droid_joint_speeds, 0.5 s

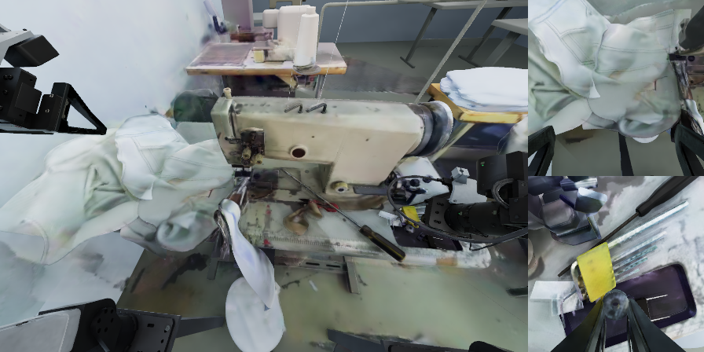R joints -12 76 36 -25 4 6, 280 -379 55, 41 -15 -90, -31 -95 1, 21. L joints 13 76 99 -84 7 12, 271 354 322, 49 -1 -87, 0 -100 1, 98. Camera 61 5 476, 62 9 -78, 9 -100 -5

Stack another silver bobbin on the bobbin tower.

[-0.34, 0.41, 0.37, 0.02, -0.22, -0.47, 0.83, 0.00, 0.00, 0.00, 0.00, 0.00, 0.00, 0.00]
